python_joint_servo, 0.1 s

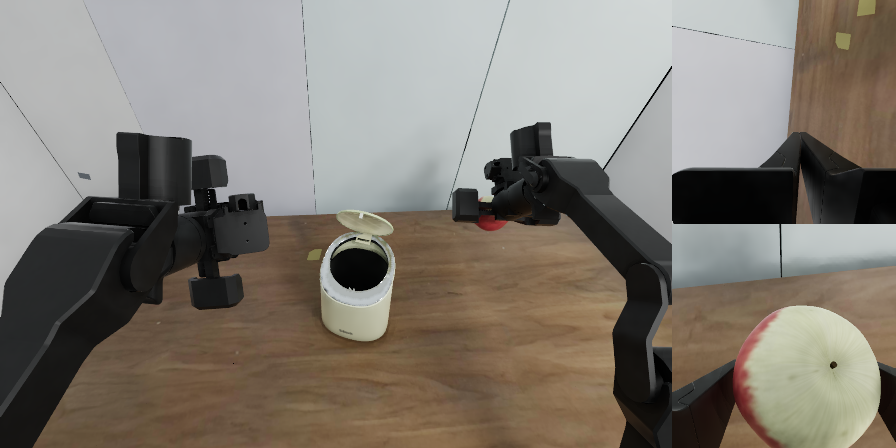R joints -6 119 113 -47 1 2, 537 -307 112, 59 -8 -80, -14 -99 -1, 70. L joints -11 83 89 -43 -1 80, 411 173 239, 78 -14 -62, -63 -5 -78, 0. Camera 58 43 574, 72 -5 -69, -7 -100 -1
right.servo_j([-0.098, 2.075, 1.968, -0.826, 0.016, 0.036])
right.gripper.move(0.070)
left.servo_j([-0.189, 1.454, 1.553, -0.759, -0.009, 1.400])
left.gripper.move(0.000)

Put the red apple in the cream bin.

right.servo_j([-0.091, 2.056, 1.949, -0.825, 0.021, 0.042])
right.gripper.move(0.064)
left.servo_j([-0.189, 1.454, 1.554, -0.759, -0.010, 1.399])
